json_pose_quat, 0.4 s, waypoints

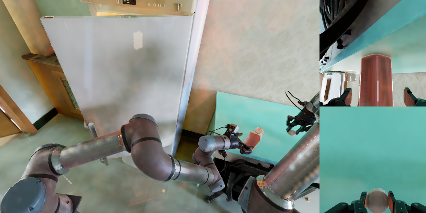R 531 -734 103, 0 1 -100, -38 -93 0, 39. L 446 -455 73, 36 -89 -27, 93 37 0, 87. Camera -112 18 773, 74 6 -67, 11 -99 3
{"right": {"position": [0.531, -0.734, 0.103], "rotation": [0.003, -0.981, 0.192, 0.001], "gripper": 0.039}, "left": {"position": [0.446, -0.455, 0.073], "rotation": [0.502, 0.445, 0.660, -0.339], "gripper": 0.087}}

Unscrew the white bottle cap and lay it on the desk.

{"right": {"position": [0.539, -0.763, 0.024], "rotation": [0.002, -0.982, 0.190, 0.000], "gripper": 0.000}, "left": {"position": [0.418, -0.390, 0.118], "rotation": [0.504, 0.443, 0.658, -0.341]}}
